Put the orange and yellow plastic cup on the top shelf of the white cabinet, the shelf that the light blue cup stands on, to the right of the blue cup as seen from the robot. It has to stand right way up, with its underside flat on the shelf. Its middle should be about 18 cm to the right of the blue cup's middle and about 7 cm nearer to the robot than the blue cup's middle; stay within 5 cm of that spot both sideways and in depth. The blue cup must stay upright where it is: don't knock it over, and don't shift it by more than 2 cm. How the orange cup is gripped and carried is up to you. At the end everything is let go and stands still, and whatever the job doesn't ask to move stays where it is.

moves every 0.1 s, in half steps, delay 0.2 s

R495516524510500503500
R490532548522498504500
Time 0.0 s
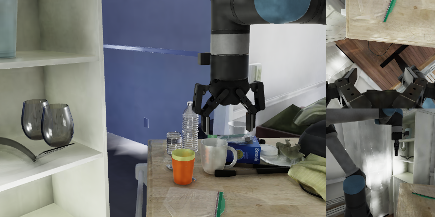C514 R536552412502600497599498515085

R486550575532498507500
R485554582537498507500
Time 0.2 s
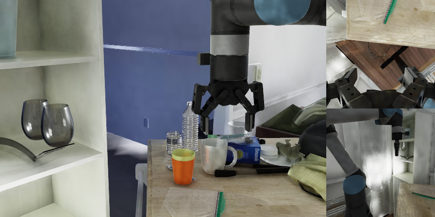C514 R536554414501600501599499515085

R484560588539498507500
R484562588539498506500
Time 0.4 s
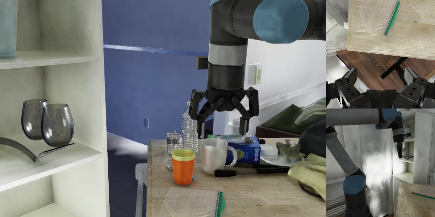C514 R534558421499599512599499516085

R484564590539498507500
R484562588539498507500
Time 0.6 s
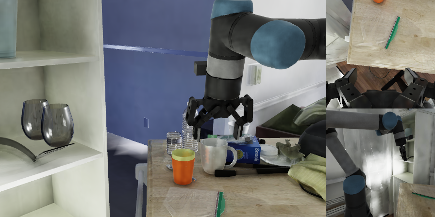C514 R533563430496597524599500516085

R484562588539498507500
R484562588538498505500
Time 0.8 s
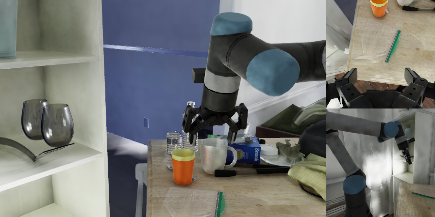C514 R531568438494593536599500517085

R486564589538498505500
R486564589537498507500
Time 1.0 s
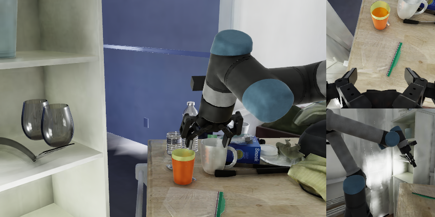C514 R529573446491587548598501517085

R486564589539498507500
R484564588539498507500
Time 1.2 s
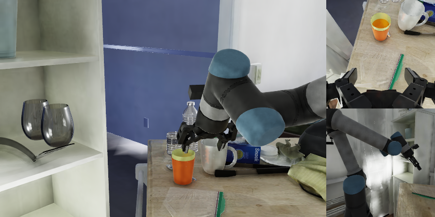C514 R527578455489581558598500518085

R486564584538498505500
R488562581535498506500
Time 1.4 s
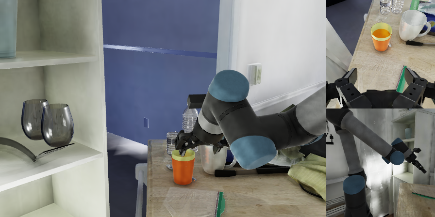C514 R526583463486572568598501519085

R490556573531498504500
R491548565529498505500
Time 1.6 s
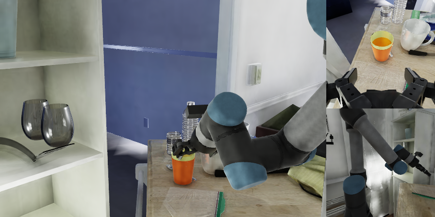C514 R524588471484563576598500520085

R495530538516500503500
R499516515506500501500
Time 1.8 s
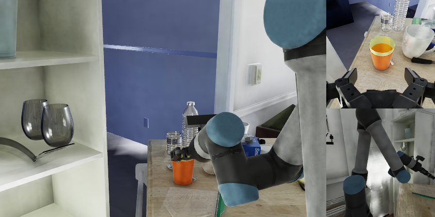C514 R523593478483554582598500521085

R503504499
hold
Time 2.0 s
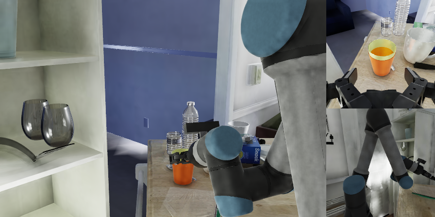C514 R523595481482550585598500521085

hold
hold
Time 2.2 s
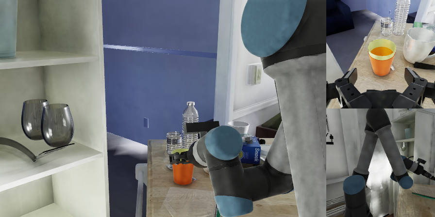C514 R523595481482550585598500521085

hold
R496510522
R492516549
R489528574
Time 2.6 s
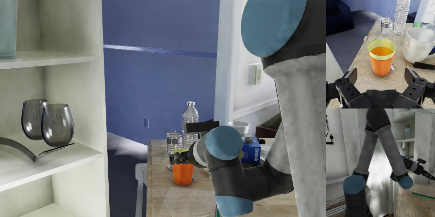C514 R523596481482550585598500521085

R488532581
R486536575
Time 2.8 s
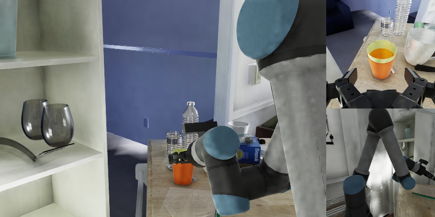C514 R522597486482550585598500521085

R486534566
R490530553
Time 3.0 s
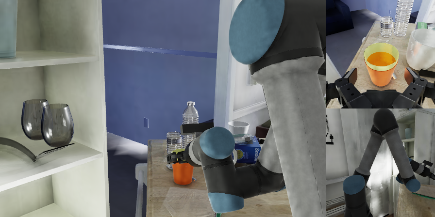C514 R521600494482550585598500521085

R492526545
R494518531
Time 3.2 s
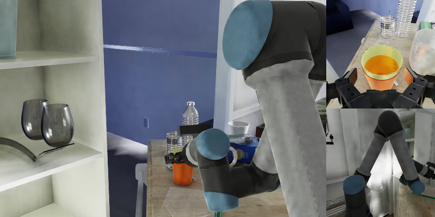C514 R519603499482550585598500521085

R496514522
R499508511500500500460
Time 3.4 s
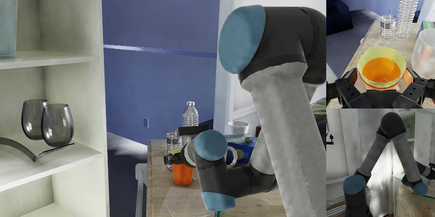C514 R519605503482550585598500521085

R499504506500500500460
R499502502500500500460
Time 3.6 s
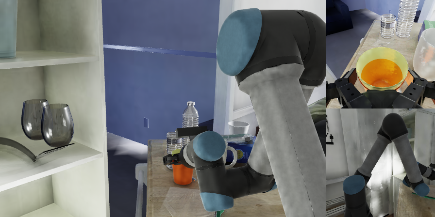C514 R518606504482550585598500521085

R499502502500500500460
R502502501500500500460
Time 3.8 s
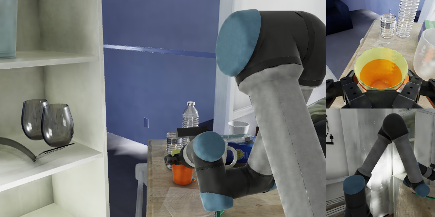C514 R518606505482550585598500521074

R500502500500500500460
R501480498
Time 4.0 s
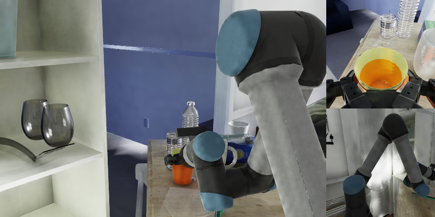C514 R518606505482550585598500521074

R501458494
R502424487
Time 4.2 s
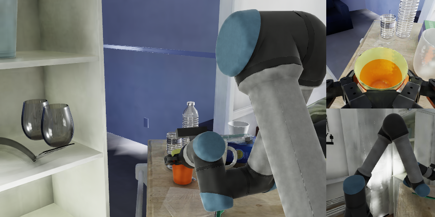C514 R518606505482550585598500521074

R502408483
R497382474
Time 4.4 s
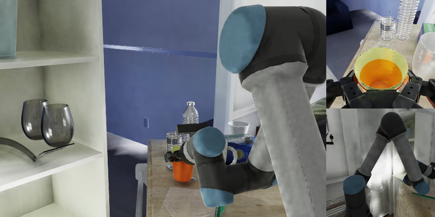C514 R518602504482550585598500521074

R492370465
R485358448
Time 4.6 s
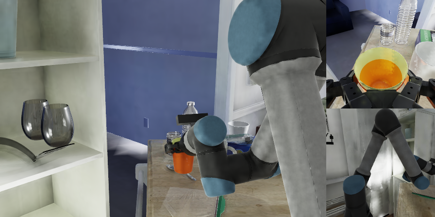C514 R519594503482550585598500521074

R482358440
R476360426
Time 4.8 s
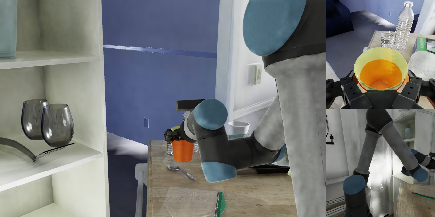C514 R518582500482551584598499521074

R469366421
R462376408502498501490
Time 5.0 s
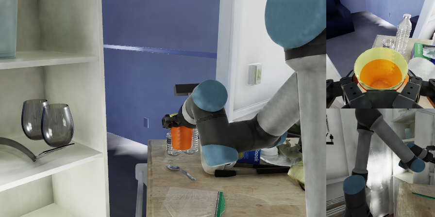C514 R516570494482551584598499521074

R458380402
R456386397
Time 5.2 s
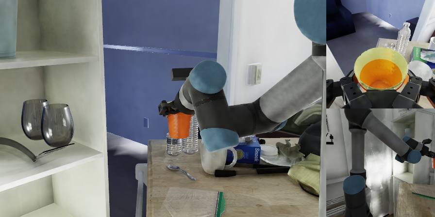C514 R513559487482551584598499521074

R455388394
R454390393
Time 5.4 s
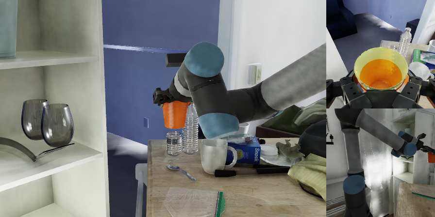C514 R509549478482551584598499521074

R454392393501498503490
R454392393
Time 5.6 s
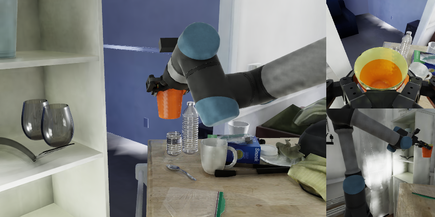C514 R505539469482551584598499521074

R454392393
R447394393
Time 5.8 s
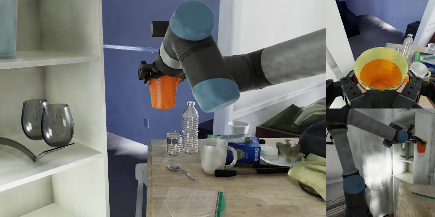C514 R501530459481550584598500522074

R444396391500498500490
R436404392
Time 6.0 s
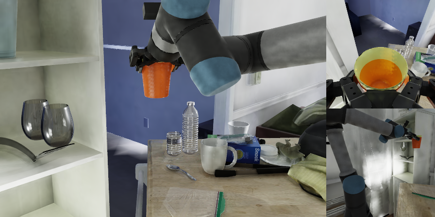C514 R497521450481550584598500522074

R434410393
R428422401
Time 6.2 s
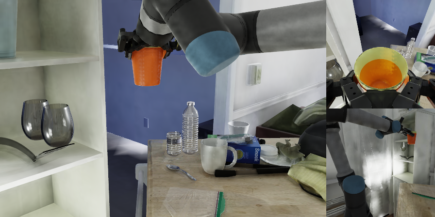C514 R491512440481551584597500523073

R427430407
R430442420
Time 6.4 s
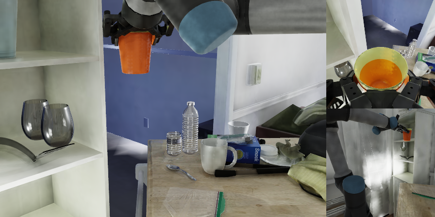C514 R485504431481551584597499523073

R435450427
R444462440502498501490
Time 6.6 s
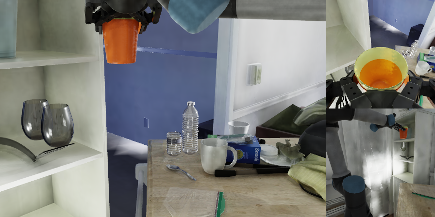C514 R478498423480551584597499523073

R450468447
R472482471
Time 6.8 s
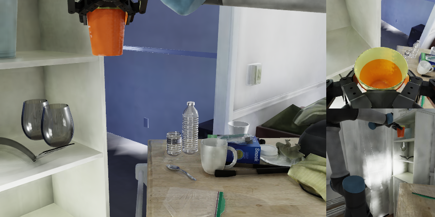C514 R473494417480551584597499523073

R487492485
R501500498
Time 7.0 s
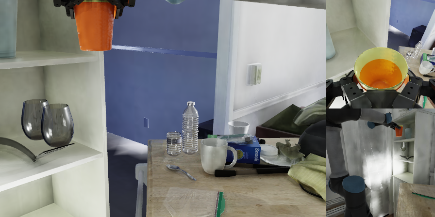C514 R469492412480550584597499524073

hold
hold
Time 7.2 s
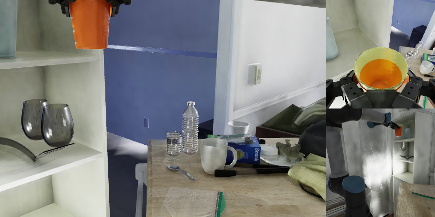C514 R468491412480550584597499524073

hold
R488500525500506500490
R474502550500512500490
R459506580500520500490
R455508589500522500490
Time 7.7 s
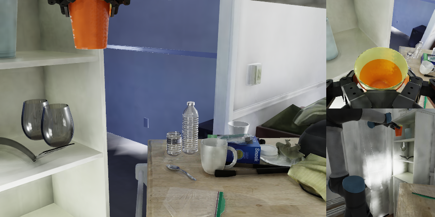C514 R467491414481550585598499522073

R450510600500524500490
R448510604500524500490
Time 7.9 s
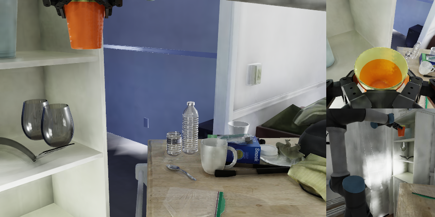C514 R463492421486550586599499516073

R452512599500524500490
R455512594500524500490
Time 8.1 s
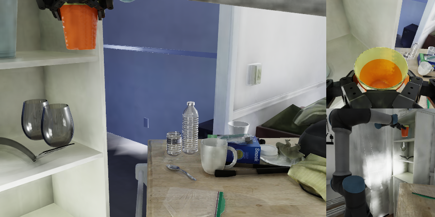C514 R458493430493550586600499509073

R462512579500520500490
R465510574500518500490
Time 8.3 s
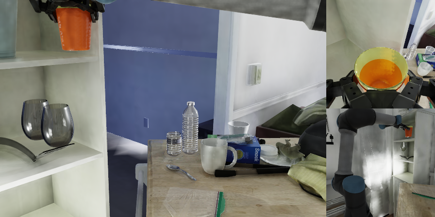C514 R454494438499550587600499501073

R473510560500512500490
R477508553500508500490
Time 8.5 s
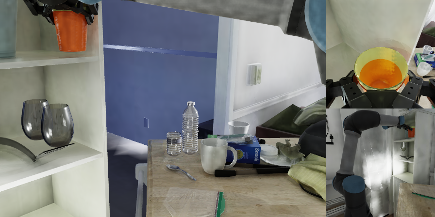C514 R450495445505550586600499495073

R484508539
R486506529
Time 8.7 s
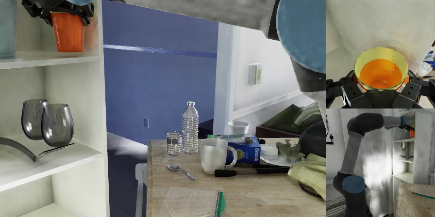C514 R448496451508550586600499491073

R492512516
R496516509
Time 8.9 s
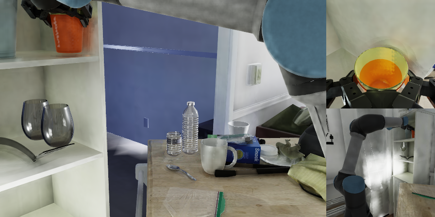C514 R446496454508550586600499491073

R500514504
R501506503
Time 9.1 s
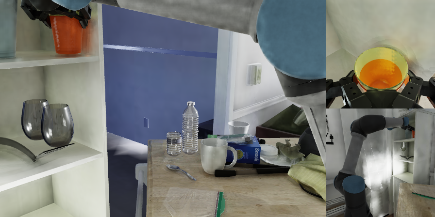C514 R446497455509550586600499491073

R501506503
R501506503
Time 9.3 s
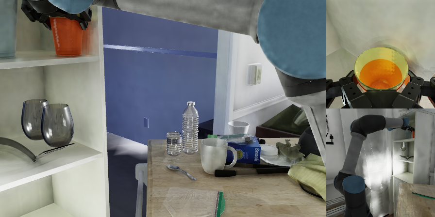C514 R446498455508550586600500490073

R501506503
R501506503
R501506503
R501506503
R499504502498500499514
R499502502498500499512
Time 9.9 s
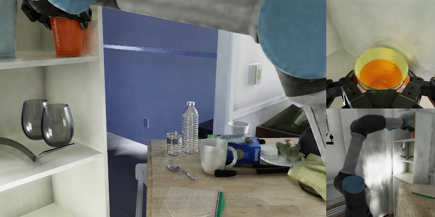C514 R446498455508550586600500490073

R500502500500500500512
R501504498500500500509
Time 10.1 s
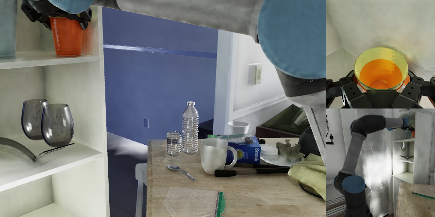C514 R446498455508550586600500490075

R499502484
R499500471
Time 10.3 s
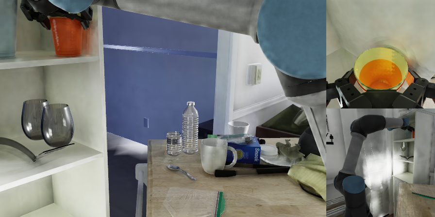C514 R445498455508550586600500491085

R496498447
R497496437
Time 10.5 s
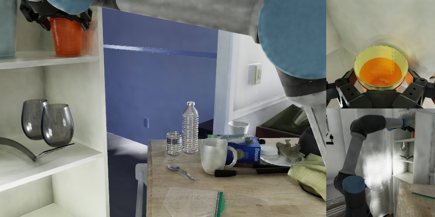C514 R445499454508550586600500490085

R497496419
R501494410
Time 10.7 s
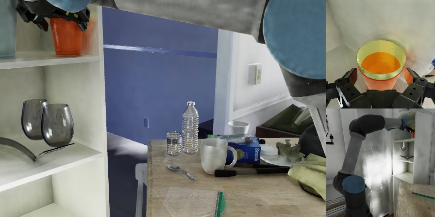C514 R445499449509550586600500490085

R514492407
R525490410
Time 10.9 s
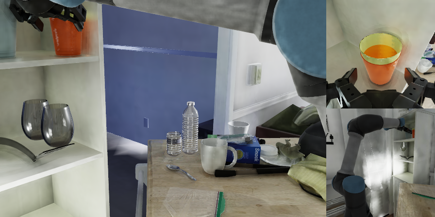C514 R444499442509550586600500490085

R531490422
R531490431
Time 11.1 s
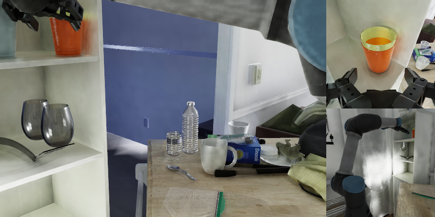C514 R445498434509550586600500490085

R520492459
R511496481
